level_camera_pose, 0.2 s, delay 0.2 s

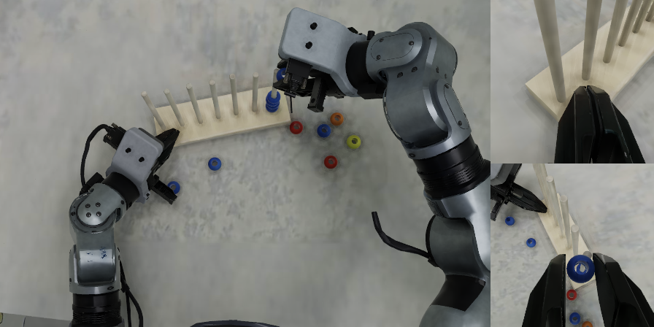R 45 652 212, -68 72 14, 26 6 96, 18. L -103 819 177, 53 44 72, 80 1 -59, 0. Camera 844, 0 99 17, 100 0 0
R511663303432572514526506596018 L474705294553544572580501441000

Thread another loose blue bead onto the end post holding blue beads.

R509661305431571516525502597004 L474707293552547571581500441000
